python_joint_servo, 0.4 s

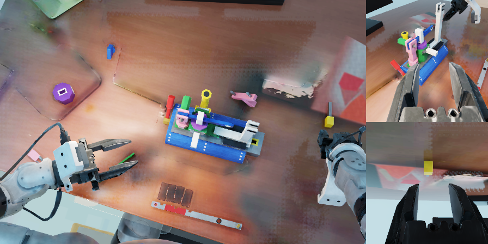R joints -83 -66 124 9 -59 -3 5, 354 -239 59, 59 8 -80, -13 99 0, 36. L joints -26 103 -91 -22 -65 -55 -22, 197 132 155, 55 -82 -16, -82 -56 6, 36. Camera 97 3 961, 22 6 -97, 26 -96 0
right.servo_j([-1.449, -1.154, 2.167, 0.152, -1.033, -0.047, 0.088])
right.gripper.move(0.036)
left.servo_j([-0.457, 1.798, -1.580, -0.383, -1.126, -0.968, -0.383])
left.gripper.move(0.036)

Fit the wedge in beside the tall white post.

right.servo_j([-1.422, -1.116, 2.166, 0.235, -1.023, -0.052, 0.045])
right.gripper.move(0.038)
